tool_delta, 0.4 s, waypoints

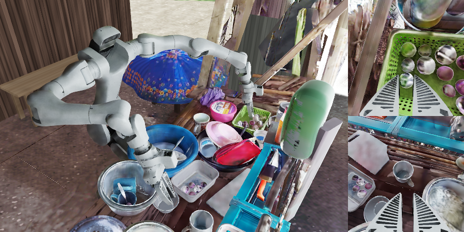R -13 877 728, 39 91 -15, -23 -6 -97, 27. L 506 1055 1564, 28 96 -4, -35 6 -94, 34. Base. Camera 1080, 0 56 83, 100 0 0

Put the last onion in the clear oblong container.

R500500500499498500501 L498495499500500501497 B500500499
